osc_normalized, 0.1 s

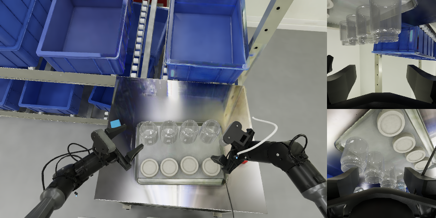R 290 -131 164, 28 44 -85, -82 57 2, 82. L 306 182 164, 70 -66 -27, 69 72 1, 85. Camera 73 58 819, 48 3 -88, 7 -100 1

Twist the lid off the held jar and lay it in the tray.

[0.010, -0.063, 0.023, 0.007, -0.016, -0.028, -0.92, -0.011, 0.008, 0.017, 0.002, -0.010, 0.018, -1.00]
